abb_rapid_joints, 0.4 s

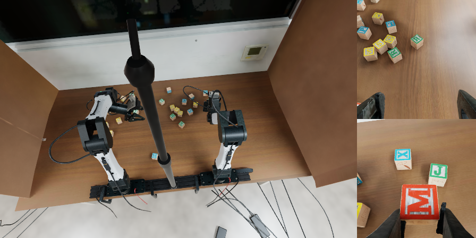R joints -3 103 44 26 7 6, 457 -291 90, 82 -15 -55, -20 -98 -3, 29. L joints 3 110 89 -73 55 95, 352 132 195, 1 -83 -56, -100 -1 0, 60. Camera -182 -36 1009, 51 -3 -86, -10 -99 -3
T_ROB_R: MoveAbsJ [-3.1,103.1,43.8,25.9,6.6,6.3], vmax, fine, tool0;
T_ROB_R: g_MoveTo 28.9;
T_ROB_L: MoveAbsJ [3.2,110.0,88.6,-72.6,55.3,95.4], vmax, fine, tool0;
T_ROB_L: g_MoveTo 59.7;

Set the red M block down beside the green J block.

T_ROB_R: MoveAbsJ [-2.3,105.9,42.8,26.9,14.1,10.0], vmax, fine, tool0;
T_ROB_R: g_MoveTo 0.0;
T_ROB_L: g_MoveTo 59.9;
